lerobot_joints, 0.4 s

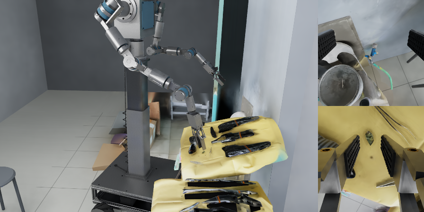R joints 134 -76 -107 -24 31 53 -57, 557 -371 27, 27 8 -96, 71 -69 15, 30. L joints -79 -90 104 -101 18 46 -19, 563 396 201, 73 1 -68, -1 -100 -3, 92. Torso joints 331. Base. Camera 837 -1892 834, -32 88 -34, 94 34 0
{"right_j1.pos": 134.3, "right_j2.pos": -76.2, "right_j3.pos": -107.2, "right_j4.pos": -24.1, "right_j5.pos": 31.1, "right_j6.pos": 52.7, "right_j7.pos": -57.3, "right_grip.pos": 32, "left_j1.pos": -79.2, "left_j2.pos": -90.2, "left_j3.pos": 103.9, "left_j4.pos": -101.1, "left_j5.pos": 17.7, "left_j6.pos": 45.8, "left_j7.pos": -18.7, "left_grip.pos": 99, "t1.pos": 331.0, "forward.pos": 0.0, "left.pos": 0.0, "turn_left.pos": 0.0}

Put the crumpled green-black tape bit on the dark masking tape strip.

{"right_j1.pos": 137.4, "right_j2.pos": -77.4, "right_j3.pos": -110.3, "right_j4.pos": -16.5, "right_j5.pos": 34.4, "right_j6.pos": 48.5, "right_j7.pos": -77.8, "right_grip.pos": 31, "left_j1.pos": -79.2, "left_j2.pos": -90.2, "left_j3.pos": 103.9, "left_j4.pos": -101.1, "left_j5.pos": 17.7, "left_j6.pos": 45.8, "left_j7.pos": -18.7, "left_grip.pos": 99, "t1.pos": 331.0, "forward.pos": 0.0, "left.pos": 0.0, "turn_left.pos": 0.0}
